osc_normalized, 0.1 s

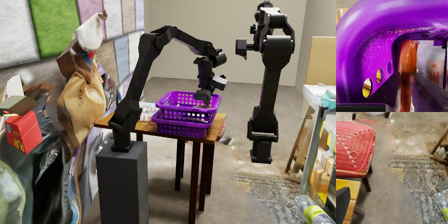R 353 -234 269, 74 0 -67, 0 -100 0, 86. L 335 -42 74, 18 -10 -98, -96 19 -20, 8. Camera -917 -84 456, 93 16 -32, 17 -99 0

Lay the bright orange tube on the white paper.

[0.000, 0.000, 0.000, 0.000, 0.000, 0.000, -1.00, 0.000, 0.000, -0.007, 0.000, 0.000, 0.000, 0.78]
